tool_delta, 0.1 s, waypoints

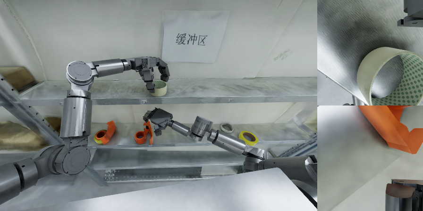R -20 576 470, -10 98 15, 40 17 -90, 106, tips -59 -36 150, -94 -157 147, -69 -176 144, -6 -90 63. L -13 249 453, 29 92 -27, 36 15 92, 102, tips -59 59 143, -83 172 130, -61 199 127, -11 105 32. Base. Head -8 40. Camera 692, 0 64 77, 100 -1 0

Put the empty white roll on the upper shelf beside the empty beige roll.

R500500500500502501503t500499500i500500500m500501500r500500500 L496498491500500500503t500500500i500499500m500499500 B500500500 E501499
